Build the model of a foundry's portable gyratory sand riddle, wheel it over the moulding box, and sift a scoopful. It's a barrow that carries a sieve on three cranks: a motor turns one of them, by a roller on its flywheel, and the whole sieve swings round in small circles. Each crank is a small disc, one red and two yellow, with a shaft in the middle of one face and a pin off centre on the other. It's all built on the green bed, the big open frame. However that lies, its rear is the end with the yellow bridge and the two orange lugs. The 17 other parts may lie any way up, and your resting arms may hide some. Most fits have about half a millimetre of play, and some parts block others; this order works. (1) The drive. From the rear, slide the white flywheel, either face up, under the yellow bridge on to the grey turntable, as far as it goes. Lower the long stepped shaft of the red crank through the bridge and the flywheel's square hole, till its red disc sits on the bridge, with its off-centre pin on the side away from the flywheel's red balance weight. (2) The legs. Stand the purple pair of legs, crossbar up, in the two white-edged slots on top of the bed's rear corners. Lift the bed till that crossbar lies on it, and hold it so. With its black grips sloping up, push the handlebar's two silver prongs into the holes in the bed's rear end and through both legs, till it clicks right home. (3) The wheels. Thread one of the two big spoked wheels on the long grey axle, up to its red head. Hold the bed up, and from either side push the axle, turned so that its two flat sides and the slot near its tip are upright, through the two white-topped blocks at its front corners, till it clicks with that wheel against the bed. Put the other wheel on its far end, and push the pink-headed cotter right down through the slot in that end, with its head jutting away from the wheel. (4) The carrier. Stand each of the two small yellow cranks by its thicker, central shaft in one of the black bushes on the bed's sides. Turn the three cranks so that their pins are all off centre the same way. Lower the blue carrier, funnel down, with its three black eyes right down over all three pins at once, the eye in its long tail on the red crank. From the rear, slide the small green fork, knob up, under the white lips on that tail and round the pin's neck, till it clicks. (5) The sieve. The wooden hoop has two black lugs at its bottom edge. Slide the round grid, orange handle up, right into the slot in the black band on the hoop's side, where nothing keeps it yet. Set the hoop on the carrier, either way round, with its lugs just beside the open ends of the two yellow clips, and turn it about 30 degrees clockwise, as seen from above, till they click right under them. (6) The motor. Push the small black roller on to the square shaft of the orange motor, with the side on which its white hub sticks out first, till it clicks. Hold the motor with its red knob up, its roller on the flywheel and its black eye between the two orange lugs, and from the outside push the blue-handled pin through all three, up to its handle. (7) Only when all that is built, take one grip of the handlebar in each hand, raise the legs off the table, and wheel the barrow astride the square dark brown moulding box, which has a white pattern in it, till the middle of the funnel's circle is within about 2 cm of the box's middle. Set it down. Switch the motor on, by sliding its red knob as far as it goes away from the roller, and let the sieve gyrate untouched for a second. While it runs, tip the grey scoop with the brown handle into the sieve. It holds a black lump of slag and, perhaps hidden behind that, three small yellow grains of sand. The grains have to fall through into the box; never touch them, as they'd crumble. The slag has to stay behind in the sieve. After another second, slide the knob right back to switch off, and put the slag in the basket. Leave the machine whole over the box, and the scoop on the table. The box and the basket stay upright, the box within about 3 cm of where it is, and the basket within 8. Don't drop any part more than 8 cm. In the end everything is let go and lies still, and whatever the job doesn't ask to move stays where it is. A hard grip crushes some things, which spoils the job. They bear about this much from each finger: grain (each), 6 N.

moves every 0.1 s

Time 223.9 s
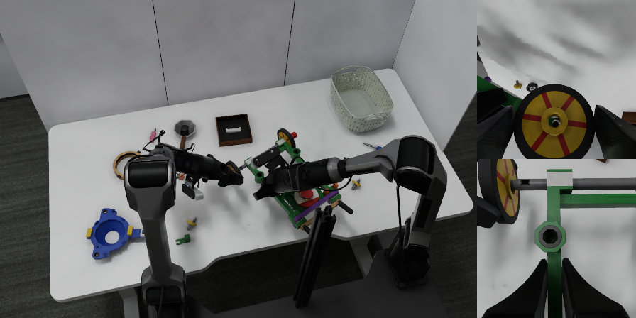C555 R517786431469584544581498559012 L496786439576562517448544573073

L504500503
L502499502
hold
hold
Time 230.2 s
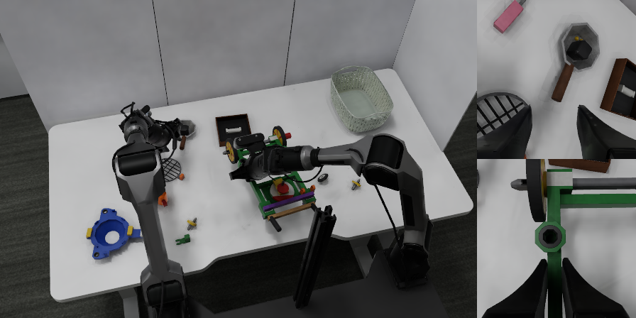C555 R504786441474586544592509538012 L449793473528587540578455543041

L474505514510519520500
L473504514509519520500
L473504514509519520500
L473504514508519520500
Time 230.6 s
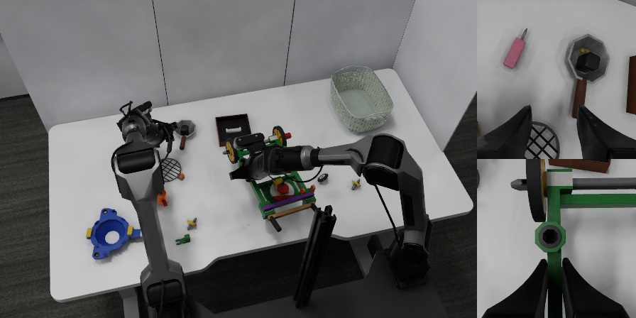C555 R504786441474586544592509538012 L444795476522588542591466525041

L473504514508519520500
L480502510506513515500
L481501509505512514500
L482500509505511513500
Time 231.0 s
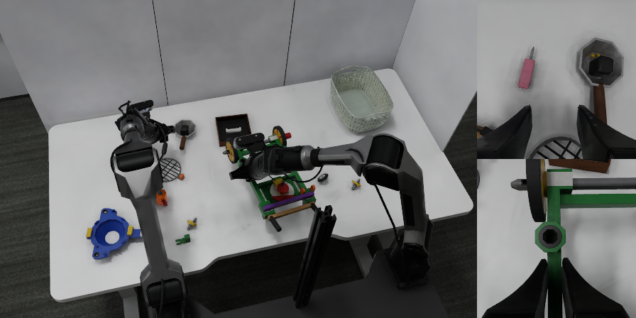C555 R504786441474586544592509538012 L438797480516588545598480506041

L481501509505511513500
L484500507504508510500
L486500506503507509500
L487499506503507509500
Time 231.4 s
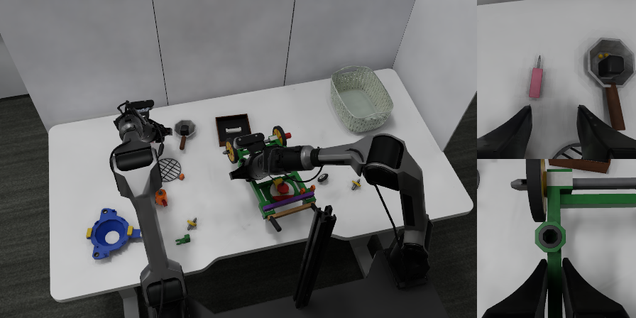C555 R504786441474586544592509538012 L435798481513588546599488496041

L486499507503508510500
L485499507503508511500
L485500507503508511500
L487499505503506508500
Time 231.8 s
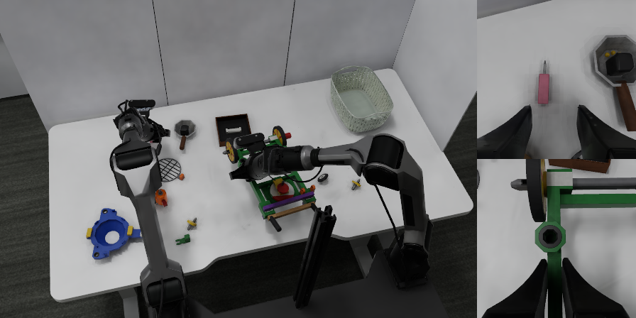C555 R504786441474586544592509538012 L433798483510588546599495489041

L490498504503503506500
L491498503502502504500
L493498502502501503500
L493498502502501503500
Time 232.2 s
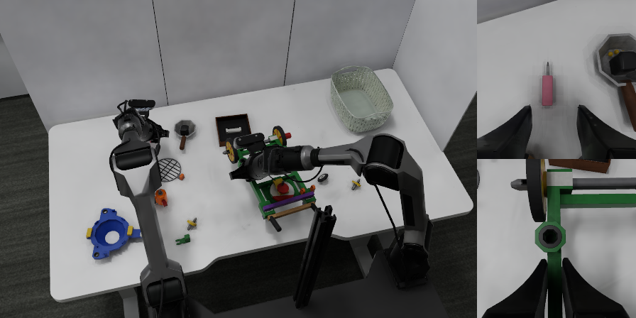C555 R504786441474586544592509538012 L432799483509588547599498486041

L494498502501501503500
L495498501
L496498500
L498499500
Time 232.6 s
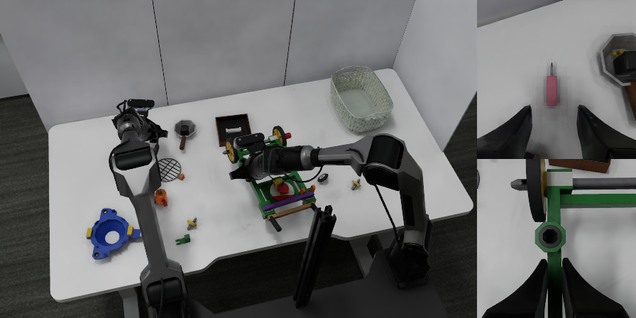C555 R504786441474586544592509538012 L431798484508588548599499486041

hold
hold
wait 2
L501506507501499500500
L503514514
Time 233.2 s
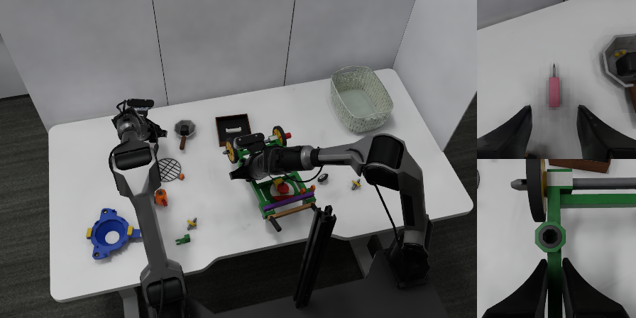C555 R504786441474586544592509538012 L430799485507587548599500486041

L503520516502499500500
L504523515
L505519511
L506513509
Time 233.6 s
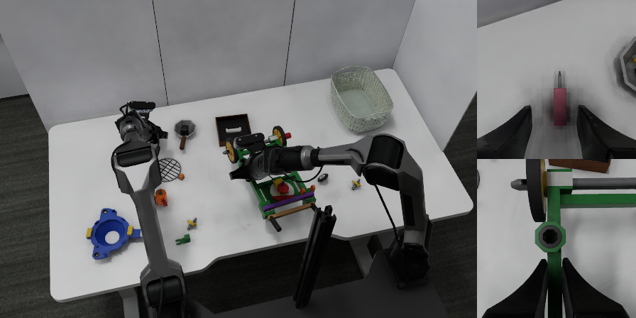C555 R504786441474586544592509538012 L430806489505587549599502486041

L506508507
L505506506
L505504504
L505503502
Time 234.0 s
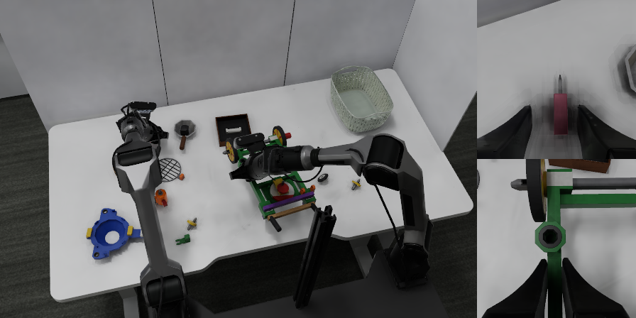C555 R504786441474586544592509538012 L430807490505587549599502486041

L505502502500499498495
L505501501500500498495
L505501501
L505502501
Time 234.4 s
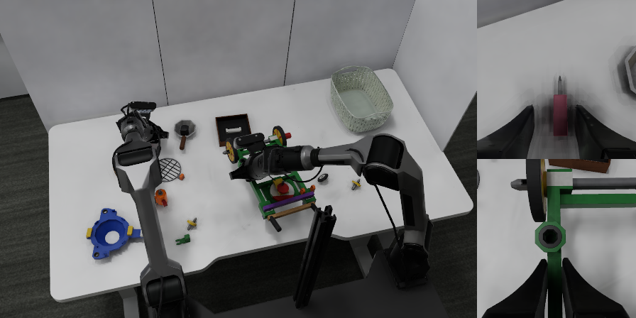C555 R504786441474586544592509538012 L430807490506587550599501487036

L505501500
L504501500
L502501500499500499495
L501501499499500500495
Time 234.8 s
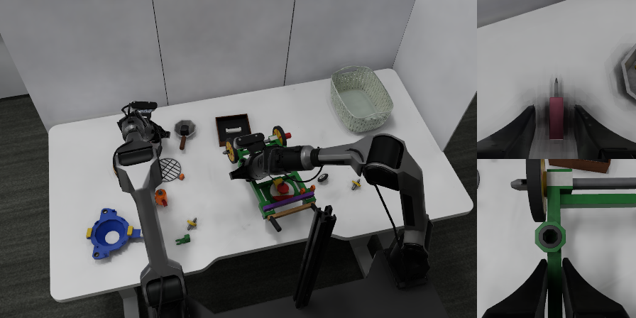C555 R504786441474586544592509538012 L431808491506586550599500487033

hold
hold
hold
hold
L500500499500500500468
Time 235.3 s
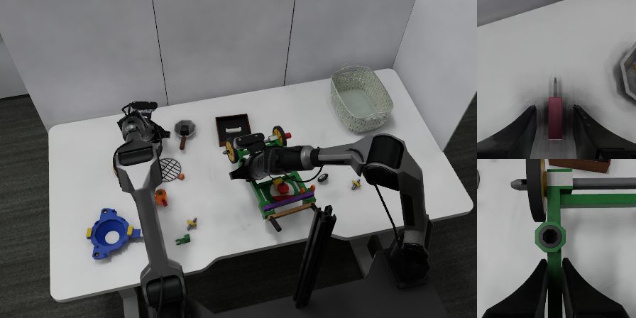C555 R504786441474586544592509538012 L431808491507587549599500487032

L500500499500500500468
L499500499500500500483
L499500500500500500489
L500500500500500500489
L500500500500500500489
L500491499
